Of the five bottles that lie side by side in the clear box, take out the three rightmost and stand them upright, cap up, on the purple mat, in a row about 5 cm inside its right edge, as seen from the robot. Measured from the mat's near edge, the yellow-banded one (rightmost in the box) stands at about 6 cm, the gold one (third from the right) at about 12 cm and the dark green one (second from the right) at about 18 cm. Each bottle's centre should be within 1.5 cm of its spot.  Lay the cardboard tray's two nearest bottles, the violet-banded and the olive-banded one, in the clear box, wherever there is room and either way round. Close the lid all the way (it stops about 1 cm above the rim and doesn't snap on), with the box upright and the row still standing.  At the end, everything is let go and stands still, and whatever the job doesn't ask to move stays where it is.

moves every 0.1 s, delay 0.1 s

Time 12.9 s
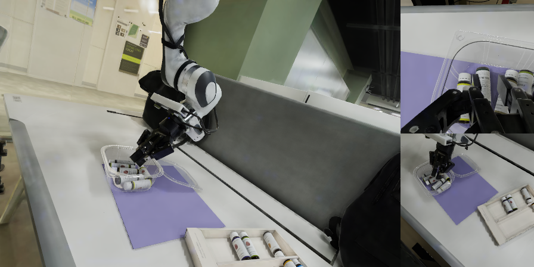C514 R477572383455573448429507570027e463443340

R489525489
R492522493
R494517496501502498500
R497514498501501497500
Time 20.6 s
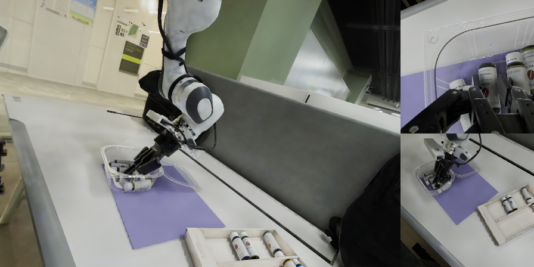C514 R475583382447577464462517591027e465443339

R502506505502499502500
R502506505502499502500
R502506505502499502500
R502505504
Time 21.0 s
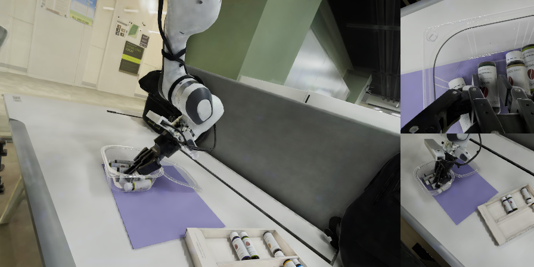C514 R475584383447577464461516591027e465444339

R501503503
R500501502
hold
hold
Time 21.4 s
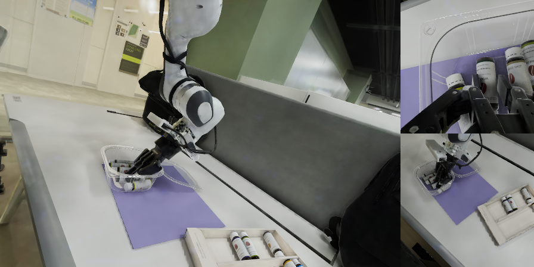C514 R476585383447577465460514591027e466445340

hold
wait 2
R499499500500500501473
R499499499500500500473
R499499499500500500476
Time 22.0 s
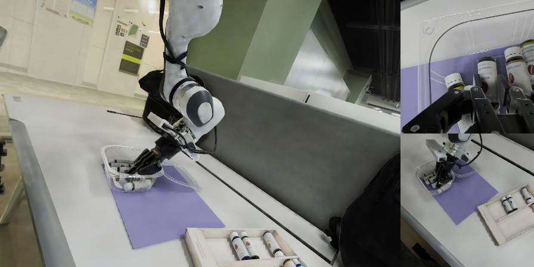C514 R476585384446577465460514591023e466445340

R499499498499500500478
R500499498499500500478
R500499498499500500478
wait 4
R499489498
R499479497
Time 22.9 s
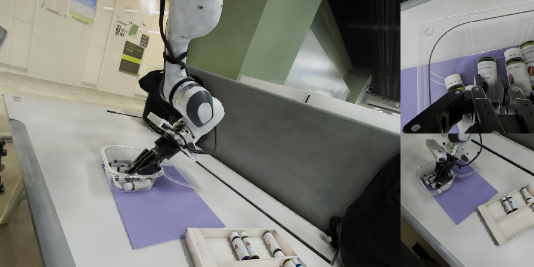C514 R475585384446576465460514591022e466445340

R499480498
R500482498
R500486498
R499490497
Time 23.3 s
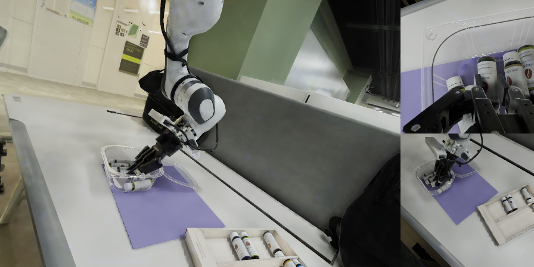C514 R475582384446576464460514591022e466444339

R498492496
R498492496
R498493496
R499494497
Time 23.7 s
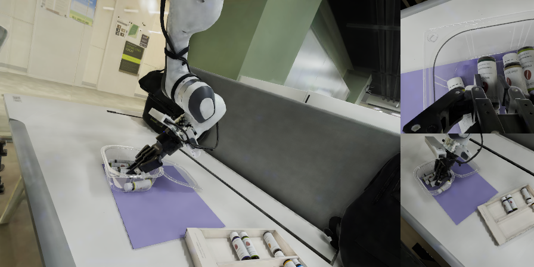C514 R475581384446576464460514591022e466443339

R500496498
hold
hold
R501503501
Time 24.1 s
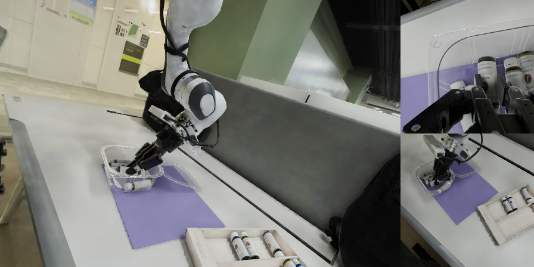C514 R475579383446576464460514591022e465441338

R501503501
R501503502
R501503502
R501503502
R501503502
R501503502
R501503501
R500502501
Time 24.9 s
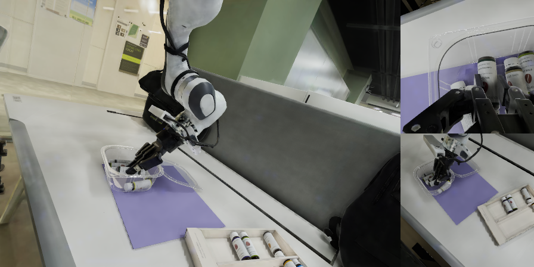C514 R475579383446576465460514591022e465441338

R500502501
R500502500
R500498500
R500494501
R501480501499503496490
R503467500497506492490
R507461499495510487490
R509459495493512483490
